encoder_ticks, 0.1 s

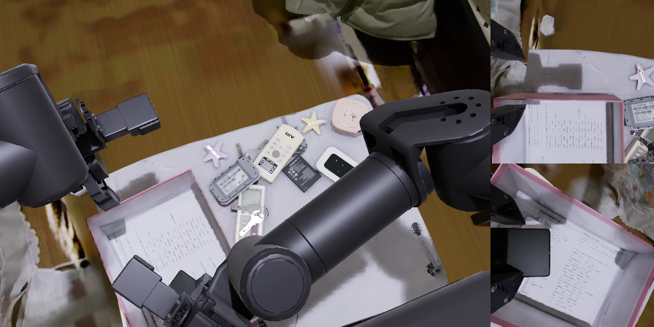R joints -60 -9 102 -113 -123 18 -82, 197 133 127, 22 18 -96, 63 -78 0, 60. L joints -90 46 -107 -111 40 70 -37, 417 220 153, -1 0 -100, -98 -19 1, 58. Camera 159 55 905, 29 -9 -95, -29 -96 0
1370,1945,3210,757,645,2254,1112,60,1020,2568,832,787,2508,2842,1629,58

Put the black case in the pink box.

1380,1987,3225,819,659,2262,1140,41,1020,2568,832,787,2508,2842,1629,59
